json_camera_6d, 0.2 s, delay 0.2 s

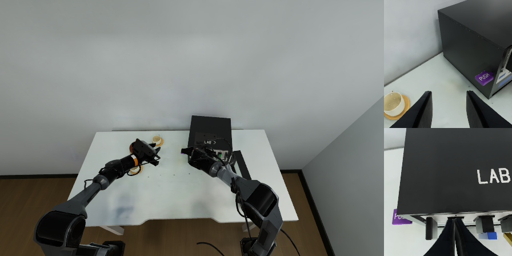R 34 112 879, 4 -2 100, 100 9 -4, 0. L -180 97 844, 56 -31 77, 78 52 -36, 29. Camera 945, 1 -64 -77
{"right": {"position": [0.034, 0.112, 0.879], "rotation": [0.091, -0.995, -0.028, 0.995, 0.092, -0.037], "gripper": 0.000}, "left": {"position": [-0.180, 0.097, 0.844], "rotation": [0.288, -0.800, -0.526, 0.778, 0.516, -0.359], "gripper": 0.029}}

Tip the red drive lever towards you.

{"right": {"position": [0.036, 0.124, 0.896], "rotation": [0.077, -0.997, -0.011, 0.995, 0.078, -0.057], "gripper": 0.000}, "left": {"position": [-0.180, 0.097, 0.844], "rotation": [0.288, -0.801, -0.525, 0.779, 0.515, -0.358], "gripper": 0.030}}
